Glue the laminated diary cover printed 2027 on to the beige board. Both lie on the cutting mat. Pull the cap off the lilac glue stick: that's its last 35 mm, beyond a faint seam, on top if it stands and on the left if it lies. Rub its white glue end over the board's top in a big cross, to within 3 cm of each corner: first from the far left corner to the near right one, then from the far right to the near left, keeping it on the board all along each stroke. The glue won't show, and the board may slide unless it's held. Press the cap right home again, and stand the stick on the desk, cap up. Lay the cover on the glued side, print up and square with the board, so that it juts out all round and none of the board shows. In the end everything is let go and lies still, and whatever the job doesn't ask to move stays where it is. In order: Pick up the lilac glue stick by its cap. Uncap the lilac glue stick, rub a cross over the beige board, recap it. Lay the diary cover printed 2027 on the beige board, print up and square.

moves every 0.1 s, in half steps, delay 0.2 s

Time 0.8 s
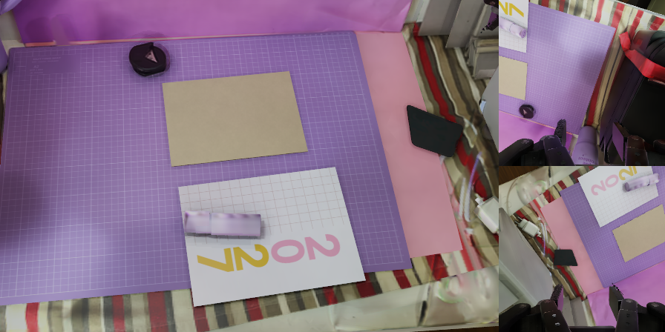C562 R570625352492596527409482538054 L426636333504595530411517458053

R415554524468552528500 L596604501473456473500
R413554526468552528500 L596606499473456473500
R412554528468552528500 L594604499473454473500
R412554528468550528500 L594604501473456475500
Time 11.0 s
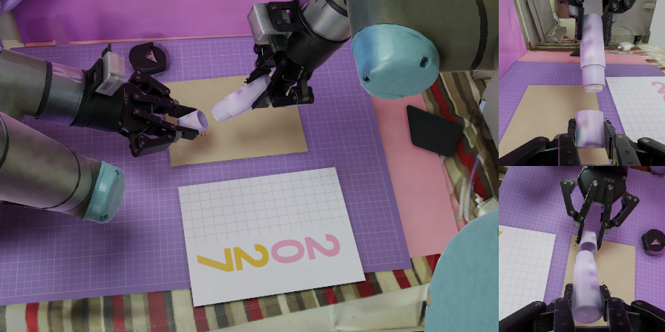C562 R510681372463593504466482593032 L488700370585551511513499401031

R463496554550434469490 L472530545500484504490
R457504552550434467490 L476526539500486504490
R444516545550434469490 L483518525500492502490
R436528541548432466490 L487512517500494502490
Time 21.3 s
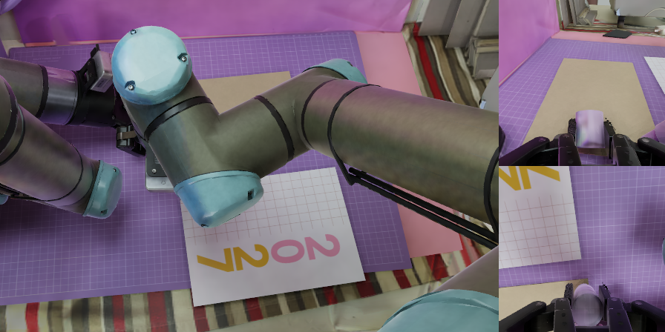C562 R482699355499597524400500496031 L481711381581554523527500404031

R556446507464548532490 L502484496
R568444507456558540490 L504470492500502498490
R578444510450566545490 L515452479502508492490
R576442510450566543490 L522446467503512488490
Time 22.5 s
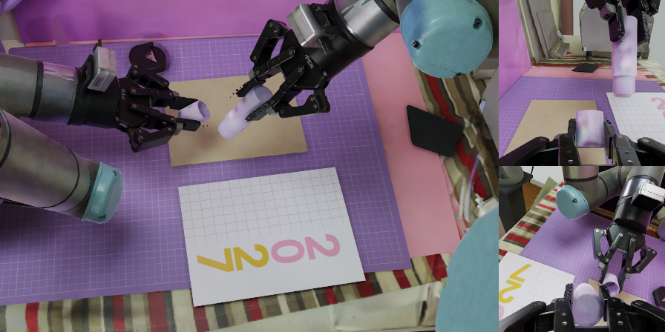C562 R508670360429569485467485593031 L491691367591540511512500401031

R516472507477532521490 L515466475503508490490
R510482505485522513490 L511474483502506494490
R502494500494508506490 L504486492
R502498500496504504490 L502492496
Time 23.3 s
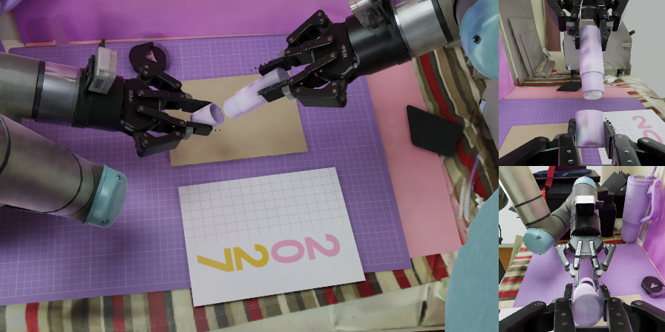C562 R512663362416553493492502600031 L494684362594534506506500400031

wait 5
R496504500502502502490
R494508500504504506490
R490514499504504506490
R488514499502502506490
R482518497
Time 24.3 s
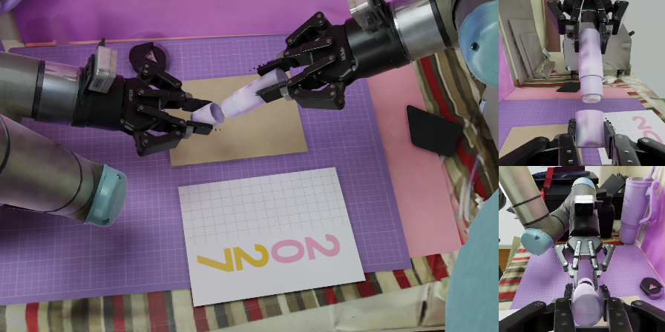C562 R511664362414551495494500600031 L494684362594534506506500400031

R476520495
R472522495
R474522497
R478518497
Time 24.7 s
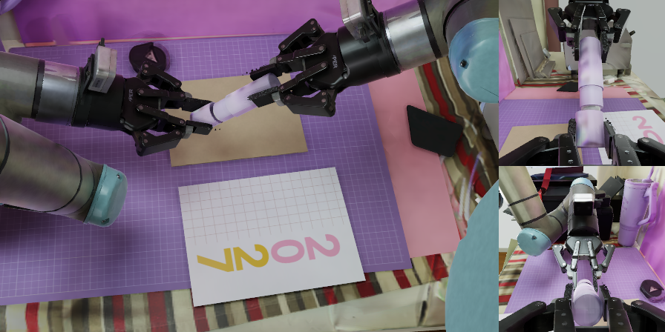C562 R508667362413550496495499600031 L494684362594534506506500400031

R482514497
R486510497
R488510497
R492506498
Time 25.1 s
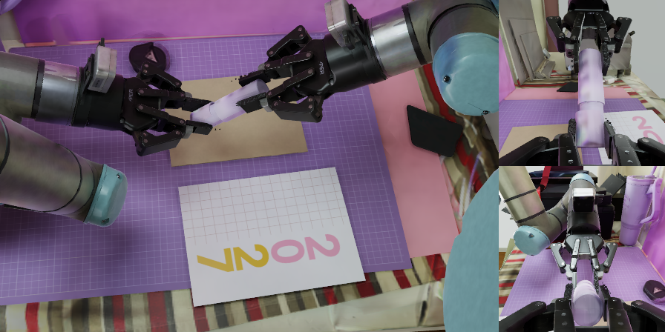C562 R505670362413550496495500600031 L494684362594534506506500400031

R494504498
hold
hold
R498502498500500500523
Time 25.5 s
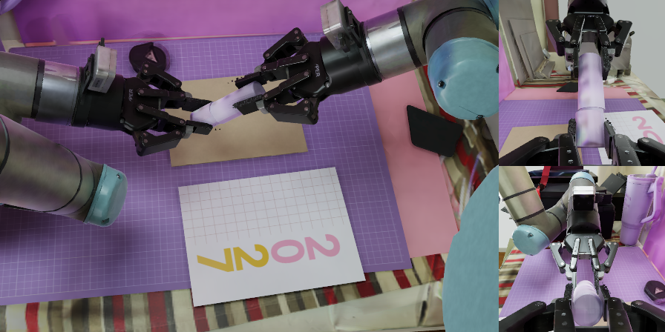C562 R504671362413550495495500600031 L494684362594534506506500400031

R498502498500500500523
R502498498500500500523
R508494498500500500515
R532484500500500496500 L498502498492498502490
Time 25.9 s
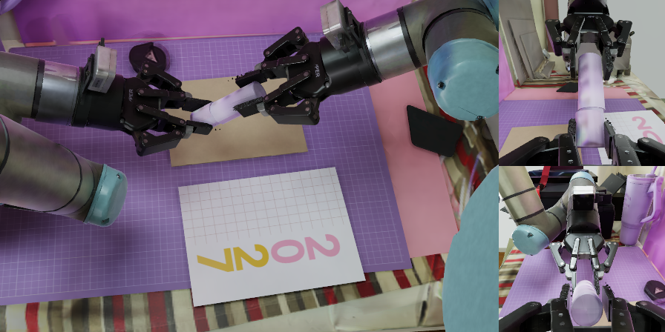C562 R504671362413550496495500600044 L494683362594534506506500400031

R556476503502500492500 L498502496486496503490
R554500497503498472500 L493502490460490508490
R539530490506496456500 L489502487439486511490
R515568481507494432478 L483502481411480515490
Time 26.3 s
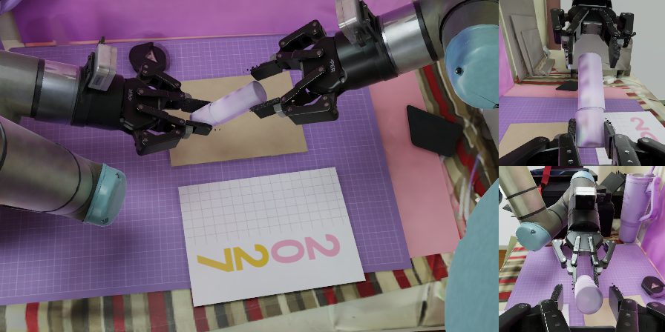C562 R512668362416554496494499600054 L494684361593536505508492401031

R503586476508492424478 L479502477397476519490
R495596474508492416480 L477500475385474520490
R497596474508492416495 L477498475383474520490
R499596474508492416500 L475500473385470522490
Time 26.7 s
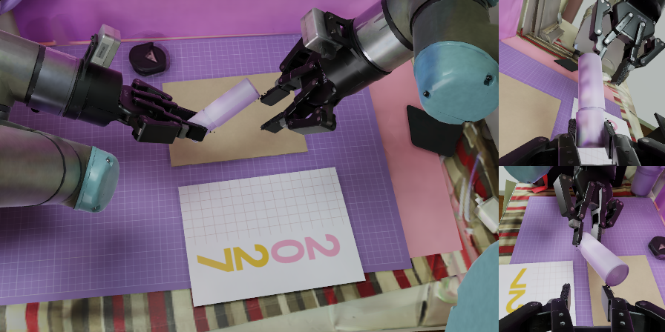C562 R514682359448586496489498599032 L491684357589545492525438425031

R499596476508492418500 L474502469387468524490
R499586484505494442500 L468506462390462528490
R497580490504496466500 L462508458392458532490
R498554496501500490500 L457510450396454539490
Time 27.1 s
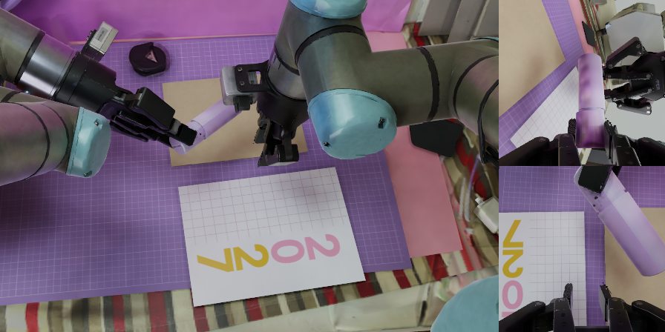C562 R514699354496600500484500599033 L486685351585546475545411490031

R498534496 L453514445396454543490
R500510498 L451516443398452543490
R500506498 L451516445398452543490
L457514450408456539490
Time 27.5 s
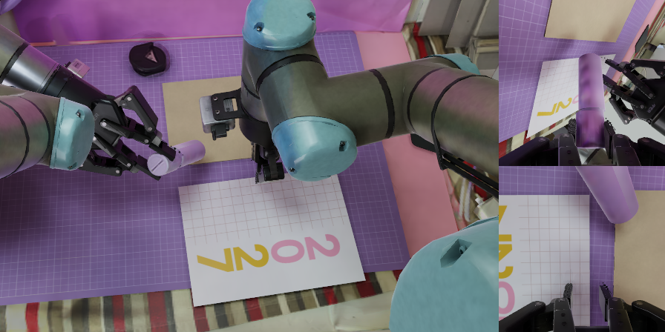C562 R514706354500600500484500599033 L478686342581549468557441556031

L462512456418462536490
L474508469443474525490
L479506479461482516490
L491504489484492505490
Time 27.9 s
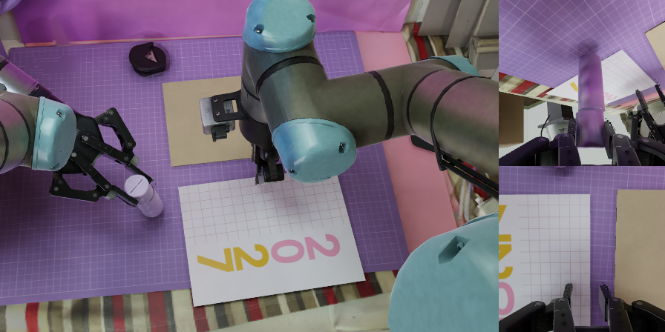C562 R514706354500600500484500599033 L472689334579549463547492588031

L494502496494496502490
hold
hold
hold
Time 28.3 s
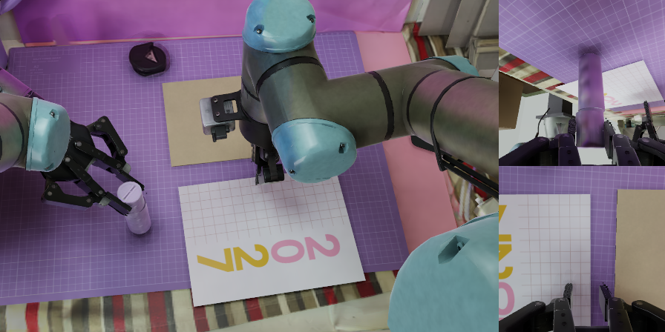C562 R514706354500600500484500599033 L471689333579548462544499590031

R500504500 L500502500
R500508500 L500504500
R500520500 L500508500500500502490
R500530500 L500512498
R500536500 L502514498500500504490
R500532500 L502514498
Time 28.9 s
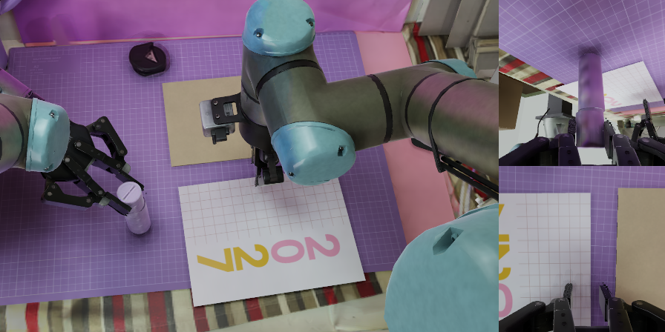C562 R514709354500600500484500599033 L470690333579548462544499590031

R500524500 L502512498
R500518500 L500510498
R500508500500500500468 L500506500
R500504500500500500468
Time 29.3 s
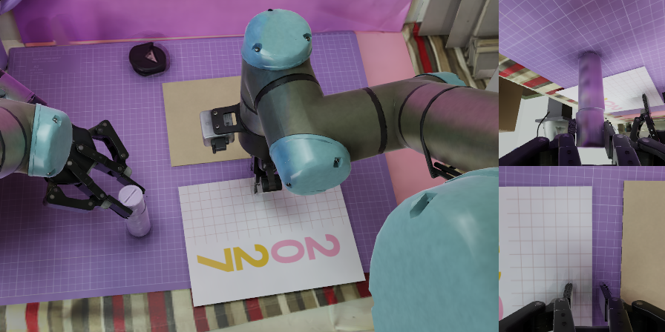C562 R514714354500600500484500599033 L471691333578549462544499590031

R500500500500500500470 L500502500500500500523
R500500500500500500484 L500502500500500500523
R500500500500500500492 L500502500500500500523
R500500500500500500492 L500502500500500500517
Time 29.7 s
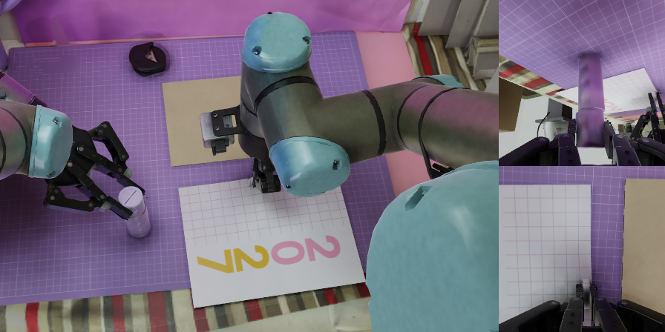C562 R514715354500600500484500599009 L471692333578549462544499590037

R500500500500500500492
hold
hold
hold
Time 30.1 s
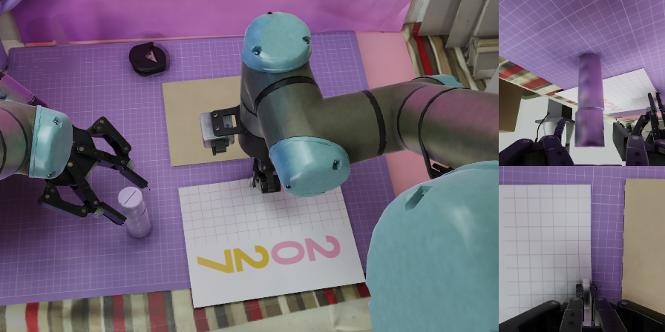C562 R514715354500600500484500599009 L471692333578549462544499590054

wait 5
L498498500
R500478496 L482488509
R500458494 L465476518
R500438492 L457456526
R500434492 L459446522
R501434490 L467426518
R500438492 L473414517
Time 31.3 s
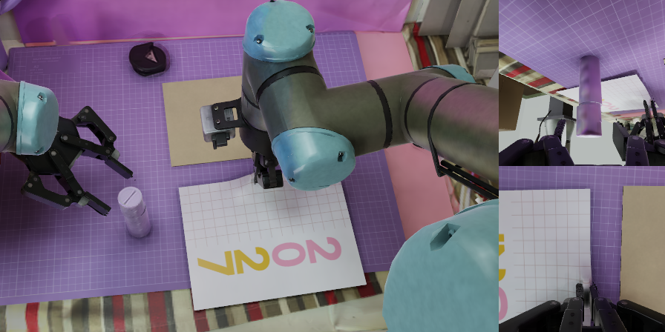C562 R514706353500600500484500599009 L464686336578549462544500590054

R500454494 L481412513
R498470498 L484420509
R498486498 L490444505
R498492500 L492460506
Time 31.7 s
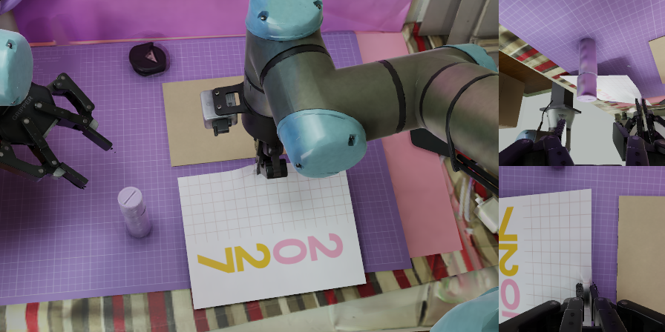C562 R514698351500600500484500599009 L460672338578549462544500590054

L496482504
L498490502
hold
hold
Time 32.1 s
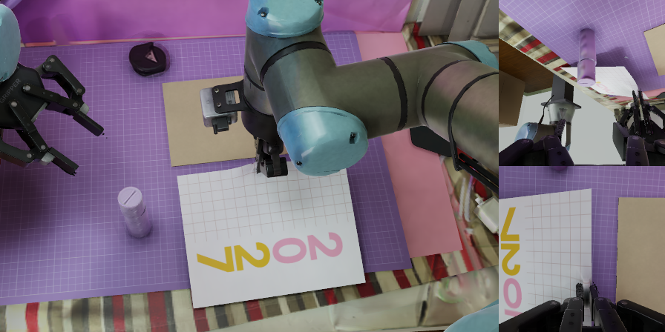C562 R514697351500600500484500599009 L459667339578549462544500590054

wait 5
R497500510
R495500518
R490502544
R485504559
R478504585
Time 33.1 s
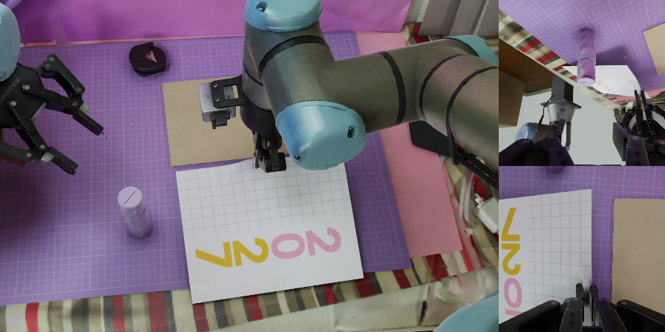C562 R513696354500600500484500599009 L459667339578549462544499590054

R477502595
R475502603
R475502603
R477504603
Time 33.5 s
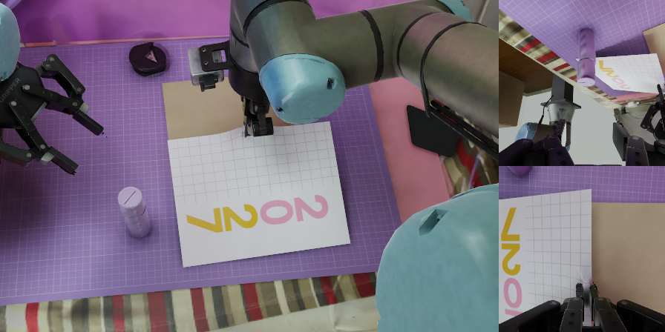C562 R509696370500600500484500599009 L459667339578549462544499590054

R477504603
R477506601500502500492
R477506603
R484518585
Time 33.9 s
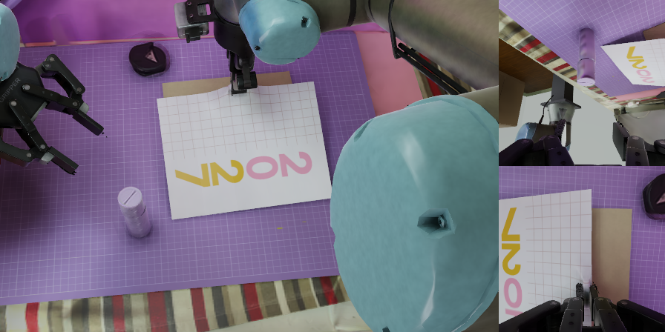C562 R504696389500600500484500599009 L459667339578549462544499590054

R488530571
R496550542
R498558530
R503560514
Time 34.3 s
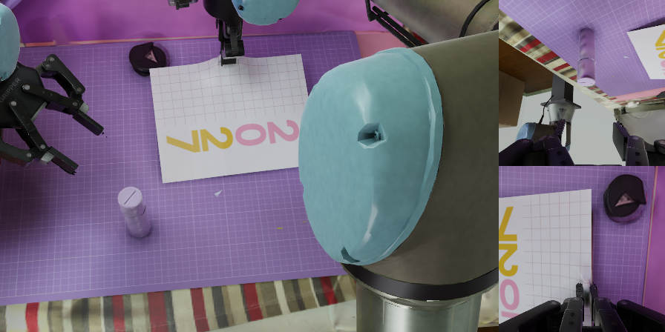C562 R500701402500600500484500599009 L459667339578549462544499590054

R504556508
R504542504498502498524
R504530502498502498524
R504516502500502500524
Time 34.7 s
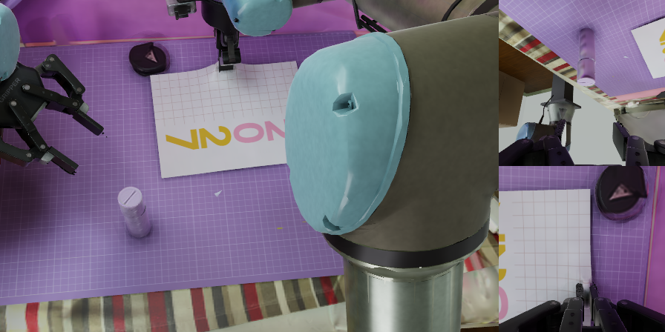C562 R500710404500600500484500599009 L459667339578549462544499590054

R502510500500500500513
R502506498
R504502500
R502482500
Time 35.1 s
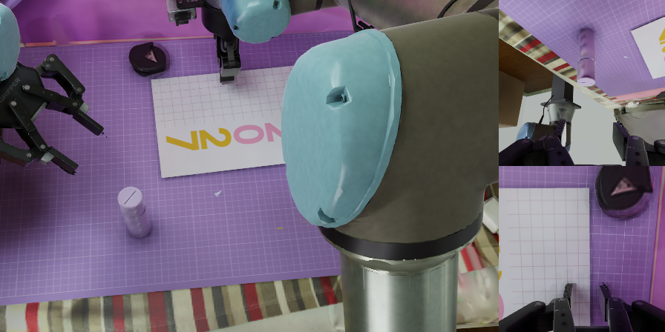C562 R500711404500600500485500599032 L459667339578549462544499590054

R502462500
R502430502500500500522
R502414502500500500522
R502406502500500500520
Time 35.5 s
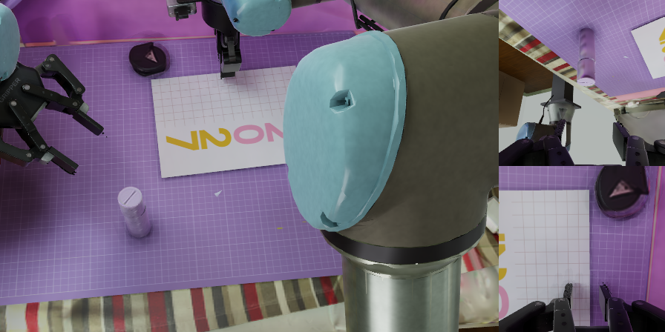C562 R500708404501600500485500599033 L459667339578549462544499590054

R502408502500500500508
R502434502
R502456502
R502484500
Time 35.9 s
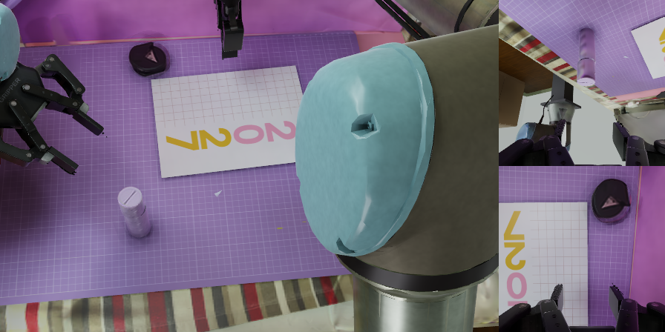C562 R500690404501600500485500599054 L459667339578549462544499590054

R502490500
hold
hold
hold
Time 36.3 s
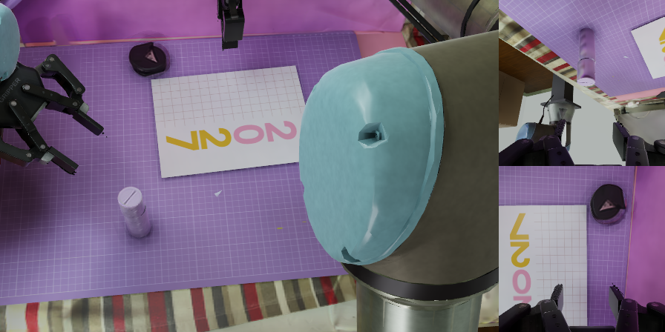C562 R500688404501600500485500599054 L459667339578549462544499590054

hold
hold
hold
hold
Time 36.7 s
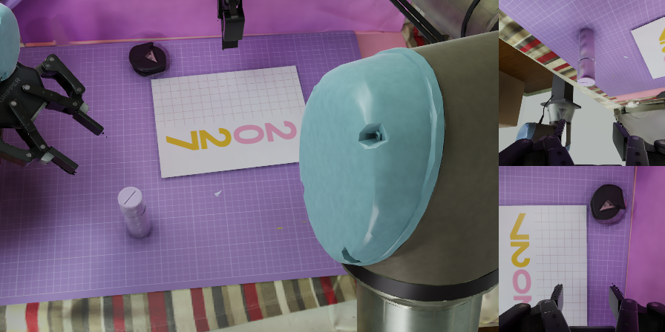C562 R500688404501600500485500599054 L459667339578549462544499590054

hold
hold
hold
hold
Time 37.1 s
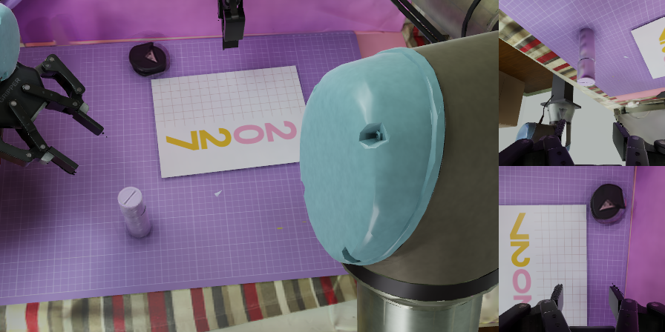C562 R501688404501600500485500599054 L459667339578549462544499590054

hold
hold
hold
hold
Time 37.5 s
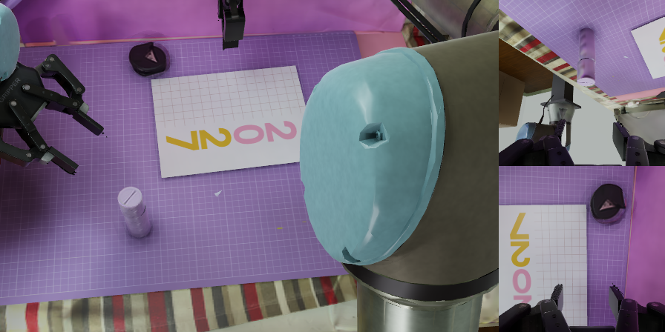C562 R501688404501600500485500599054 L459667339578549462544499590054

done
